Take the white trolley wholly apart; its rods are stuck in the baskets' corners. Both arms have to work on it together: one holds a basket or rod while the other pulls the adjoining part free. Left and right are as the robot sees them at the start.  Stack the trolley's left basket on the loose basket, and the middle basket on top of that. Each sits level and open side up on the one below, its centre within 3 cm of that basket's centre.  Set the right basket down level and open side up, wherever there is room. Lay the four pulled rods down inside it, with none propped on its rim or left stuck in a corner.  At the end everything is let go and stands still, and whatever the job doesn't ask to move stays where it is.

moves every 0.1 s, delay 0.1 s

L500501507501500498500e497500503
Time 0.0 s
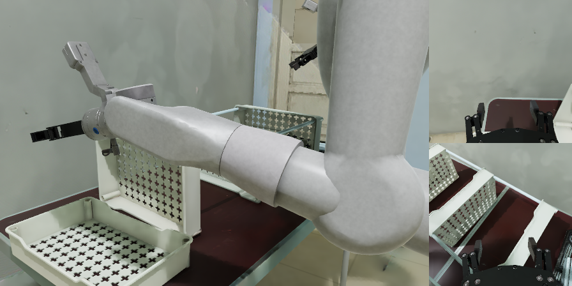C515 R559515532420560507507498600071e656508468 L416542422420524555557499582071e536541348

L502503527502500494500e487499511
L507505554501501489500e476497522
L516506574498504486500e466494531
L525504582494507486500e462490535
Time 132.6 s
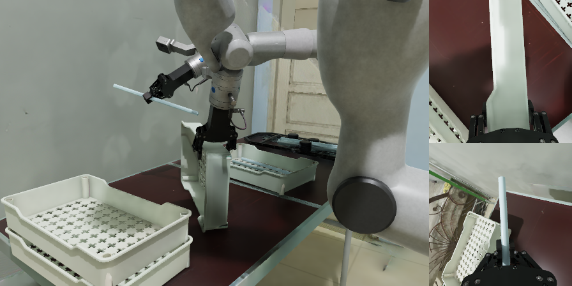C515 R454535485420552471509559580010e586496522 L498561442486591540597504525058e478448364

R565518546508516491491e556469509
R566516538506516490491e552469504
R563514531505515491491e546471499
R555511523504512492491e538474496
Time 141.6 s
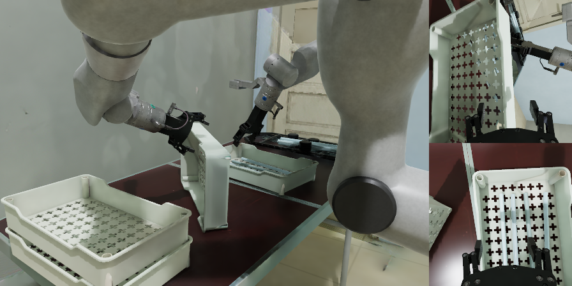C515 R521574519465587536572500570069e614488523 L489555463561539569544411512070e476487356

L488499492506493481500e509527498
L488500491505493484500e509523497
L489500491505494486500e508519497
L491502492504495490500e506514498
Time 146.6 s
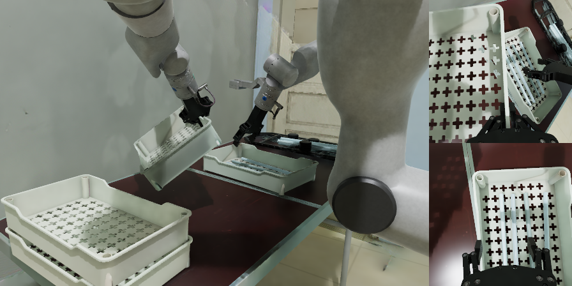C515 R521574519465587536572500570070e614488523 L489549482517572567586456526006e475472364

L492480495498497516495e500479497
L493481494499497513495e500482497
L494484495499498511495e501486497
L496488495499499508495e501490498
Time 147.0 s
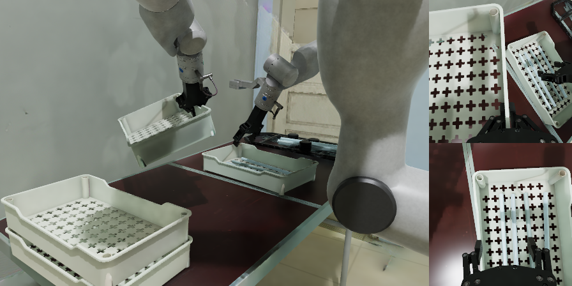C515 R521574519465587536572500570069e614488523 L486543480500576565591474531006e474466363

L499491498500499504495e500493498
L500495500e500497499
L501498501
L501498501
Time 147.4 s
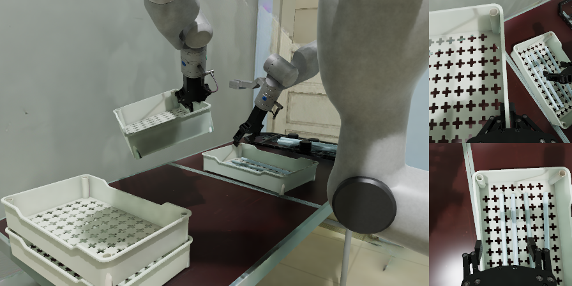C515 R521574519465587536572500570069e614488523 L485541479494576564592479532006e475463362

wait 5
L494503494500498501495e499501495
L476512478499492504495e499504484
L456525454496484508495e499508471
L448534432494478510495e500511460
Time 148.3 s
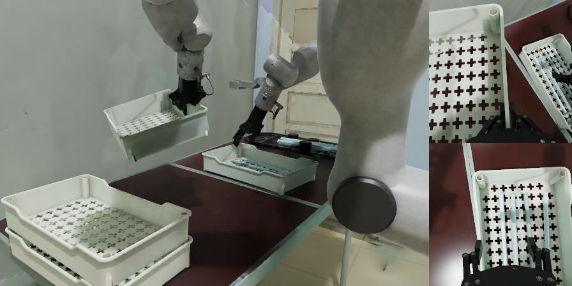C515 R521574519465587536572500570069e614488523 L478543473485576563590484540006e475464358

L451535418493475510495e503512455
L459533410492475508495e506512454
L472528413492477506495e509510457
L484521427494481504495e509508466
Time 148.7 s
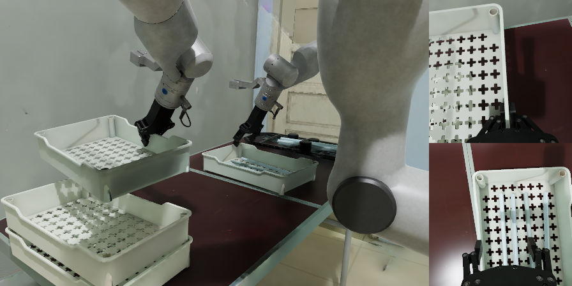C515 R521574519465587536572500570069e614488523 L458555440454577545571501570006e476468341

L494513453496488502495e506505478
L499506480498495500495e503502491
L501503496
L500502499
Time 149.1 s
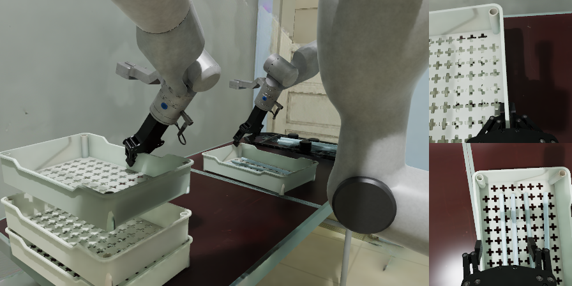C515 R521574519465587536572500570070e614488523 L455559424446577534560506580006e478470333

L500502499
L500502498
L500502498
hold
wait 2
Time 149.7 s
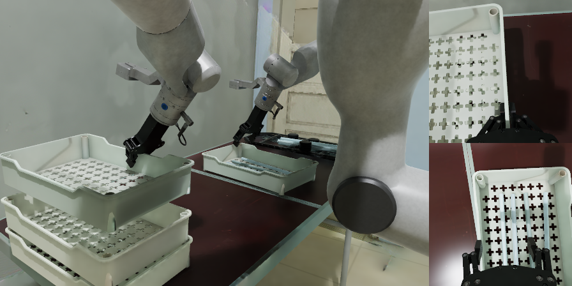C515 R521574519465587536572500570070e614488523 L455560424447577534560506580006e478471333

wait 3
L499508499e499503502
L496525496499500500495e499510505
L497530495e498513506
L501518496e499507503
L501504500
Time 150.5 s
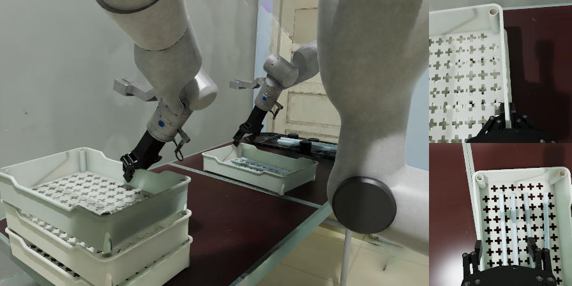C515 R521574519465587536572500570070e614488523 L453568422446578533559507580006e478474334

L501500502
L501499502
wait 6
L500499500500500499527
L501498500500500499527
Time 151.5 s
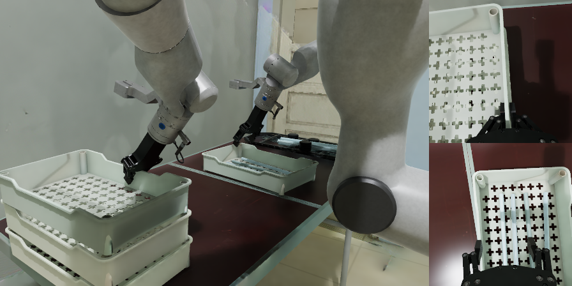C515 R521574519465587536572500570070e614488523 L454568422447578533560507580008e478473334

L506479495500500500521
L511461490
L512451490501500500539
L512451490501500500539
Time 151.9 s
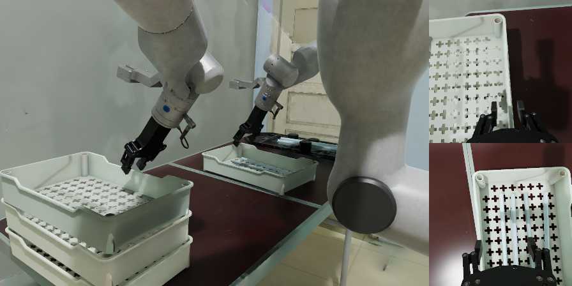C515 R521574519465587536572500570070e614488523 L457558420447578533560507580038e479469330

L506471494500500500526
L501490499501500501508
hold
L501501498
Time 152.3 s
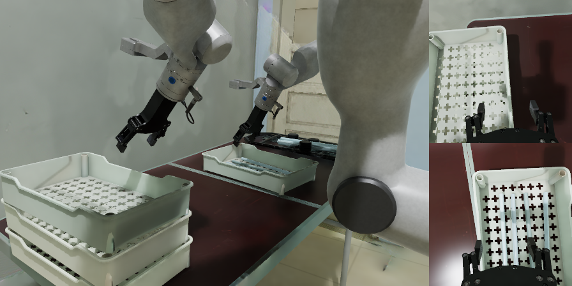C515 R521574519465587536572500570070e614488523 L459548418446578533560507580070e482465324

L500502498
L500502498
L500502498
L500501499
hold
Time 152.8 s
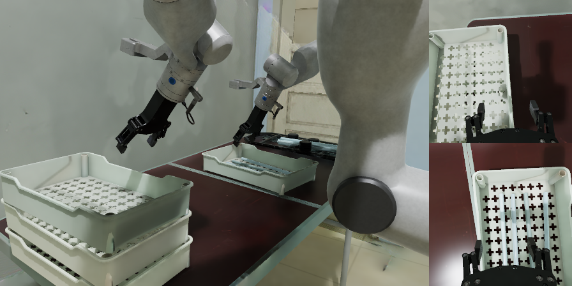C515 R521574519465587536572500570070e614488523 L459548418447578533560507580070e482465324

hold
hold
hold
hold
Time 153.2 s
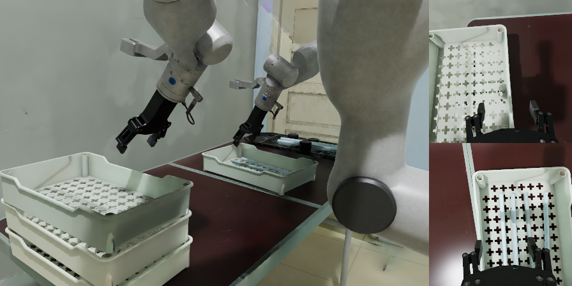C515 R521574519465587536572500570070e614488523 L459548418447578533560507580070e482465324

hold
hold
hold
hold
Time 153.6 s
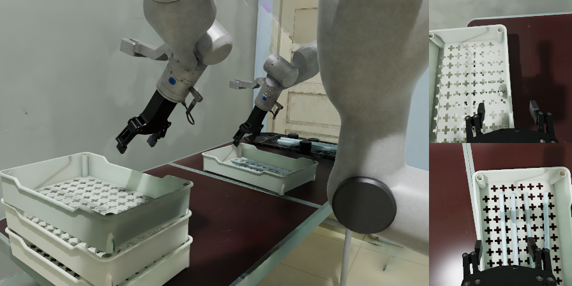C515 R521574519465587536572500570070e614488523 L459548417447578533560507580070e482465324

hold
hold
hold
hold
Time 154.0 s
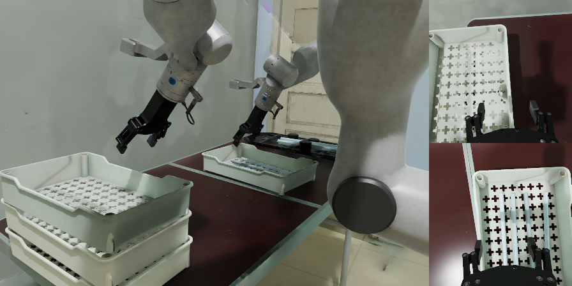C515 R521574519465587536572500570070e614488523 L459548417447578533560507580070e482465324

done
